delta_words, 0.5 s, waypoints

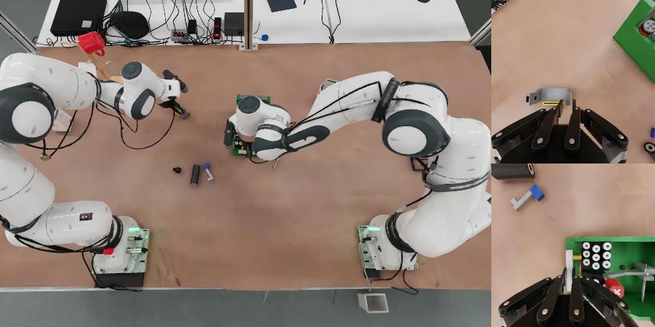R 9 1015 436, 0 100 -1, 9 1 100, 15. L -309 972 622, 17 97 19, 74 0 -67, 24. Camera 1054, -1 94 35, 100 1 0

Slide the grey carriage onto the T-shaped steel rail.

R left 1 up 16 near 2 tipaway 0 open 15 L right 0
